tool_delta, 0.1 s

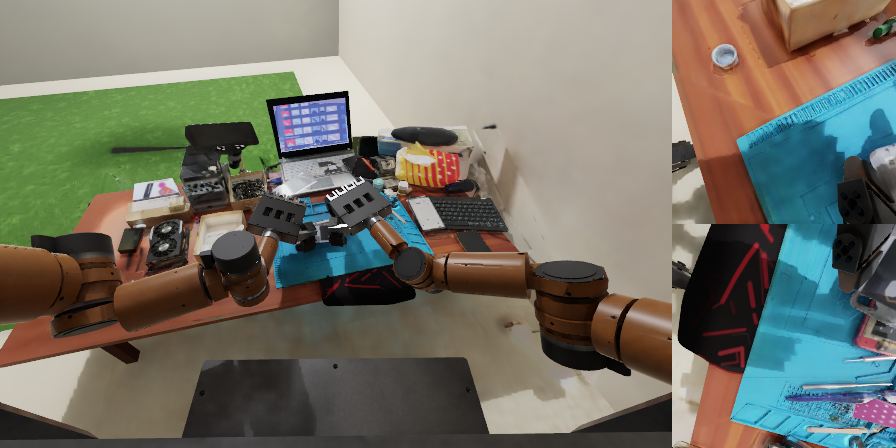R 20 659 594, -2 100 4, -16 4 -99, 89, tips -94 -64 157, -131 -157 152, -107 -178 151, -37 -90 43, -19 -109 35. L -126 677 578, 0 100 3, -48 -3 88, 65, tips -92 68 153, -122 146 149, -87 154 152, -37 90 42, -18 109 35. Base. Camera 711, 0 73 68, 100 0 0

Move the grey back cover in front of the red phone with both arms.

R500501503500500500499t500500500i500500500m501501500r499500499l500500500 L500500500500500500499r500500500l500500500 B500500500
